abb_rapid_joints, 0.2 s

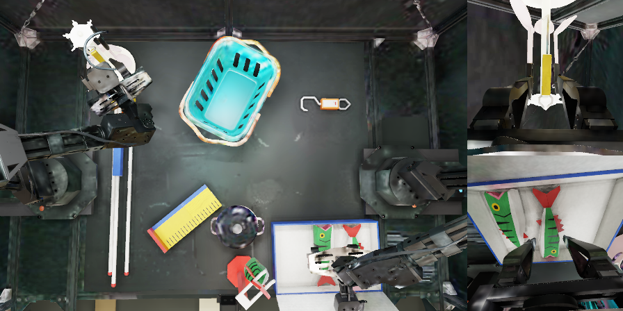R joints 41 -2 42 1 50 -53, -186 -260 63, -3 -2 -100, -5 100 -2, 60. L joints 20 8 41 69 85 -139, 278 304 157, 79 54 -31, -57 82 -1, 29. Camera -1 3 888, 9 -1 -100, 0 -100 1
T_ROB_R: MoveAbsJ [41.4,-2.0,42.3,1.5,50.0,-52.7], vmax, fine, tool0;
T_ROB_R: g_MoveTo 59.7;
T_ROB_L: MoveAbsJ [19.8,8.1,41.0,68.9,84.9,-139.5], vmax, fine, tool0;
T_ROB_L: g_MoveTo 29.3;

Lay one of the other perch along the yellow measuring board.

T_ROB_R: MoveAbsJ [39.2,-1.5,45.5,5.2,44.5,-56.1], vmax, fine, tool0;
T_ROB_R: g_MoveTo 60.4;
T_ROB_L: g_MoveTo 30.0;
